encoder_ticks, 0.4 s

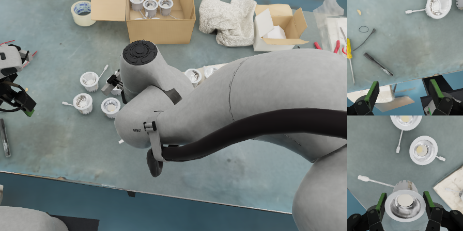R joints 31 8 15 -135 -6 144 -11, 364 66 128, 4 1 -100, 89 -45 3, 65. L joints 2 -28 20 -161 12 133 26, 329 421 187, -1 -1 -100, -22 -97 1, 86. Camera 4 -1 888, 46 -3 -89, 9 -99 7
2401,2140,2218,513,1983,3692,1926,65,2067,1733,2271,219,2181,3565,2341,86

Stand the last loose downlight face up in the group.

2407,2222,2176,648,1999,3617,2243,25,2109,1601,2313,185,2250,3478,2510,86
